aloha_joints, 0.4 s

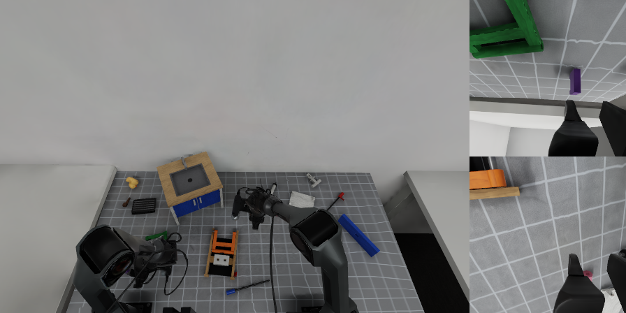R joints 34 117 -70 -20 39 -32, 359 -113 69, 23 -9 -97, 95 -17 24, 34. L joints -40 105 -25 40 55 11, 151 323 71, -2 71 -71, -100 -2 1, 29. Camera -78 -27 965, 63 1 -78, 1 -100 0
[-0.698, 1.832, -0.439, 0.698, 0.966, 0.200, 0.29, 0.597, 2.034, -1.229, -0.346, 0.679, -0.551, 0.34]

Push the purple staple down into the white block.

[-0.660, 1.954, -0.351, 0.922, 0.809, 0.008, 0.28, 0.597, 2.034, -1.229, -0.346, 0.679, -0.551, 0.35]
